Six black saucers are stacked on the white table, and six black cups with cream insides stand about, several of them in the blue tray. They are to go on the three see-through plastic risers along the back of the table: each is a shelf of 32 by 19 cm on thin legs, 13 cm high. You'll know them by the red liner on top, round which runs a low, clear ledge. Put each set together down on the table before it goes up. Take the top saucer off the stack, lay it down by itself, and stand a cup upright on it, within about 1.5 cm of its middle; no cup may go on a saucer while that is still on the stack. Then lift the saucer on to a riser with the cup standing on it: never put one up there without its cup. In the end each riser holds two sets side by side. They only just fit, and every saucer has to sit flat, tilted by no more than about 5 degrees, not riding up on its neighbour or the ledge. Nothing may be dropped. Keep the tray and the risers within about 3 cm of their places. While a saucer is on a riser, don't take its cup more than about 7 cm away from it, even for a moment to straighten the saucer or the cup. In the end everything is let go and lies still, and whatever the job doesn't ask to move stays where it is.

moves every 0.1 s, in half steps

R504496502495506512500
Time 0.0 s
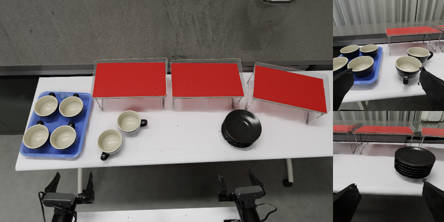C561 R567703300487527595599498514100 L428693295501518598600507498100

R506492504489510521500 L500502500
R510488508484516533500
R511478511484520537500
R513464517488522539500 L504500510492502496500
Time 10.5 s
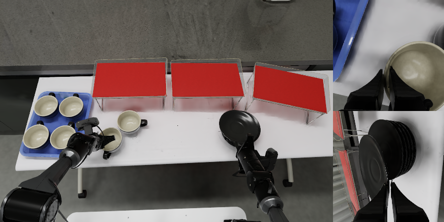C561 R575704329506561579497579439004 L435721334495593536595493530007

R425498482516472501496
R418498498512470501496
R418498506510470502496
R415498510506470502496
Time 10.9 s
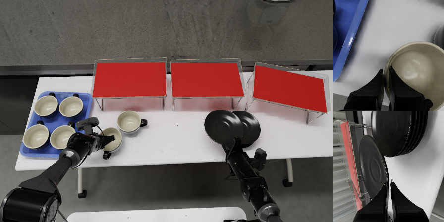C561 R561703327490555583508584446004 L435721334495593536595493530007

R413504512504470500496
R409506516502470500496
R435500515504480500496
R435496513504480502496
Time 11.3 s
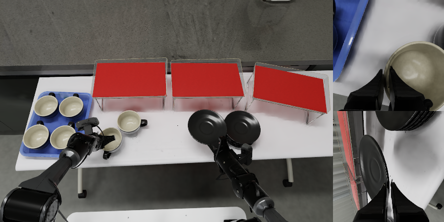C561 R549704328477555580516583447004 L435721334495593536595493530007

R427498510504478502496
R412500508504472502496
R434498507504478502496
R434506505504480502496 L498486500
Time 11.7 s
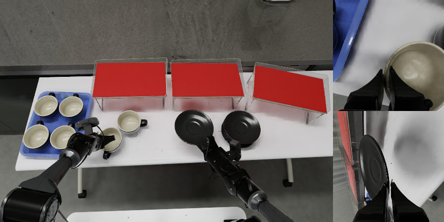C561 R538704328467556576523583449004 L435721334495593536595493530007

R426516504504478500496 L498470500
R422520502504478502496 L500462500
R430532505506480502496 L506442496502508498494
R436546505506484504496 L514424499506514498494
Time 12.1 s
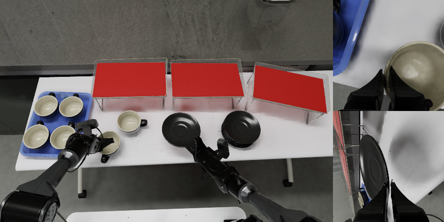C561 R527709328459556572529583452004 L434720329494595529596498529007

R452538506506488504496 L516424509512514497494
R456546498504488502496 L522428509516520495494
R456558492504488502496 L524434501516524495494
R466550490504490502496 L524444503514522495494
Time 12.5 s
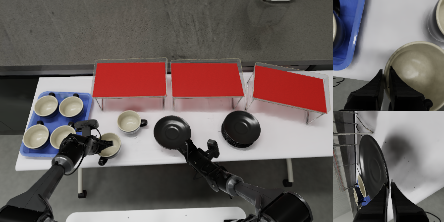C561 R520717328454556569531583454004 L436714327497595530598497519007

R469552486504490502496 L526448497512526497494
R469552482504490504496 L530450495512530495494
R477546485504492504496 L540446504514534495494
R485534487504494502496 L549446514514538495494
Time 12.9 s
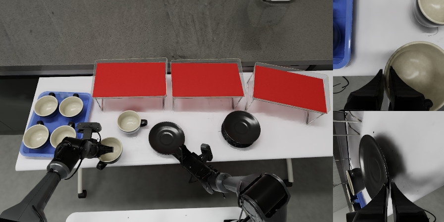C561 R516726326451556567534583455004 L439710322502596529600497503007

R494522492 L564448541512536495494
R498518492 L575446566514536495494
R500512492 L561452563514524493494
R502508490 L563460563514522493494
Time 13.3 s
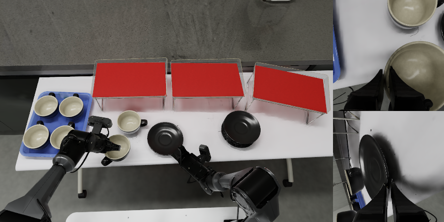C561 R514729327449554567533584457004 L447707327508596528598497483007

R505506488 L571462568512524493494
R507506488 L569462565512522493494
R507506488498500498514 L575460568514524491494
R507506488498500498512 L583462566512528491494
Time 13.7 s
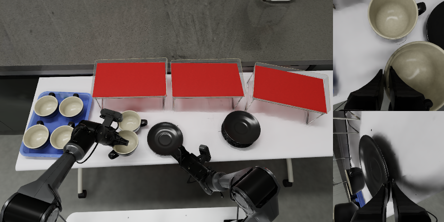C561 R514729327449553567533585458007 L454707333511596526596496472007

R505506488498500498508 L575460560512524491494
R515498481 L581460558514524491494
R523486473 L587460558514526491494
R523484475 L580460552515522489494
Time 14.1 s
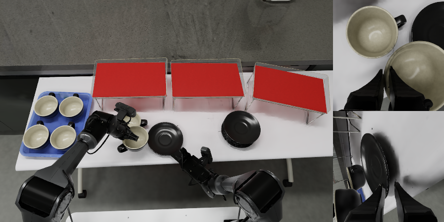C561 R516727324448552568532585459015 L465709340515596523590496457007

R525486475500502500506 L586460550515524489494
R527490473502502500506 L592460549515526489494
R523494477 L584456544515524487494
R515498489 L588456540515524487494
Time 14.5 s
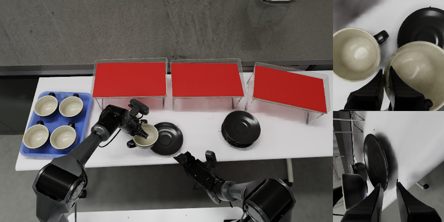C561 R519725320448551568532586460021 L476711345518596520583496445007

R508500498 L592456539515526487494
R504504500 L586452536517522487494
R504504500 L583452530515522485494
R504506500 L577448526515518485494
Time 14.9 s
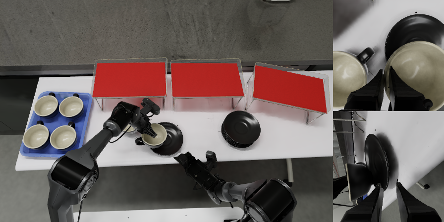C561 R519724320448550569531586460021 L485715348521596517575495434007

R504506500 L573446524515518485494
R504506498 L567442521515514483494
R502504498 L559440521515512483494
R502504498 L555436519517510483494
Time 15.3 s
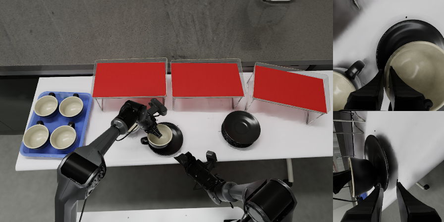C561 R519724320448551569531586460021 L491717349523596515570494429007

R502504500 L551434519517508483494
L549432516515508483494
L549432516515506483494
L549430516515506483494
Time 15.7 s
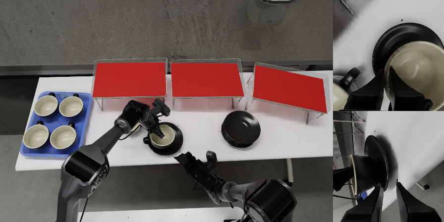C561 R520724320448551569531586460021 L494718350524596514567494426007

L547430514515506483494
L541428514515504483494
L535426514515502483494
L533424514515500483494
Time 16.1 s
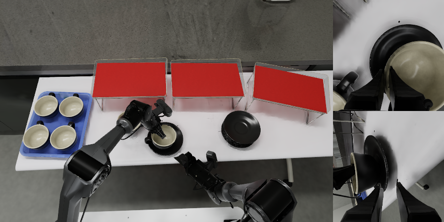C561 R520725320448551569532586460021 L495719350524596513566494425007

L531424514515500483494
L531424514515500483494
L527432511515500487494
L520450509510500491494
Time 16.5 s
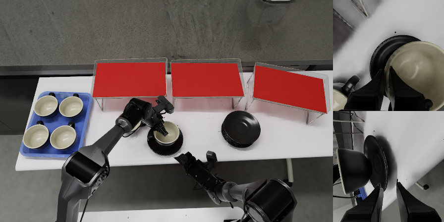C561 R520725320449551569532586460021 L499712351529594518565494424007

L510474504506500494494
L502492502
hold
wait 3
L494516504
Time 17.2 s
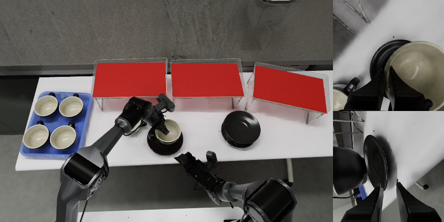C561 R520725320448551569532586460021 L500710352531593519565494424007

L490530506
L488540505
L484544505
L486540505
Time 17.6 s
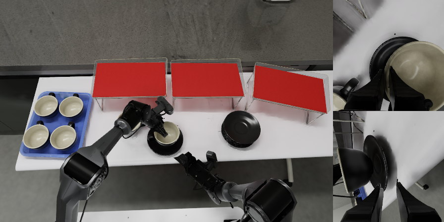C561 R520725320448551569532586460021 L499714351531593519564495424007

L488536505498498502494
L492530504
L494530502
L494526500
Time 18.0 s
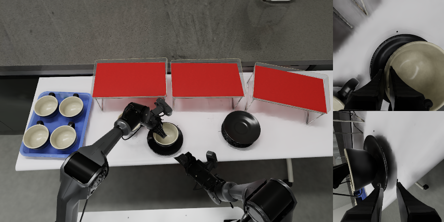C561 R520725320448551569532586460021 L498717352531593520565495424007

L496520502
L496516502496500502516
L496514502496500502516
L496512502498500502511
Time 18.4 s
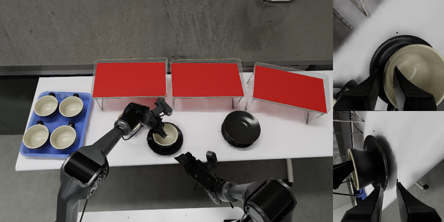C561 R520725320448551569532586460021 L498717352531593520565494424021

L492518500
L494518498
L494518498
L492502494
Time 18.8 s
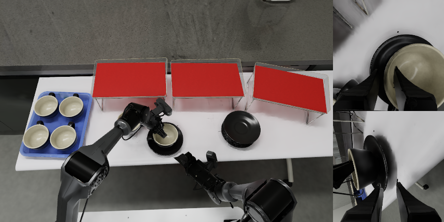C561 R520725320448551569532586460021 L498718352531593520565494424021

L488484491
L483464489
L479446485
L481446485
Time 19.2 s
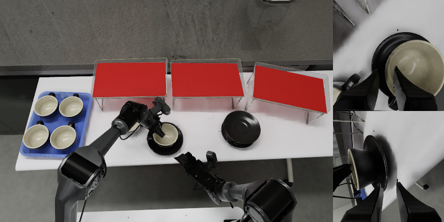C561 R520725320448551569532586460021 L496714351531593519565494424021

L483454487
L490470492
L494482496
L496490498
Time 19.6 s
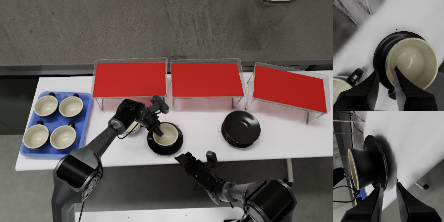C561 R520725320448551569532586460021 L494710350531593518565494424021

L496490498
L498490498
L498490498
L498492498
L500496500
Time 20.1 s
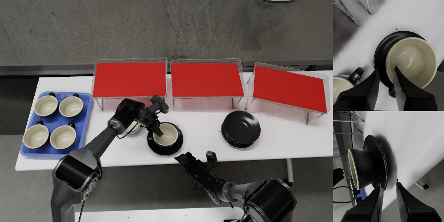C561 R520725320448551569532586460021 L494709350530593519565494424021

hold
hold
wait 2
R489504513 L478498495498488500500
R479510529500500502500 L456494492498474500500
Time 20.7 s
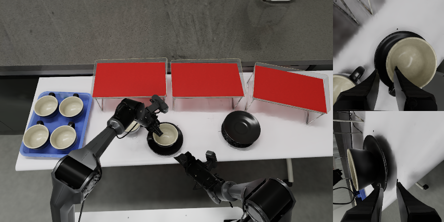C561 R519725320449552569532586459021 L494709350530593519566494425021

R474512537 L434494491498460500500
R474512537 L426496494500452500500
R478508531 L426502498500450500500
R481504527 L428506500500450500500
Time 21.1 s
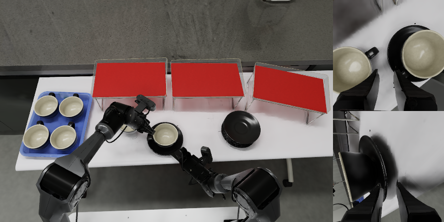C561 R516729325449553567532585458021 L483706348524594525582494443021

R481500523506500504500 L430510505498450500500
R483500523506500504500 L430514507498450502500
R487494517506500504500 L431516511498450502500
R491488512506500504500 L433518513500450502500
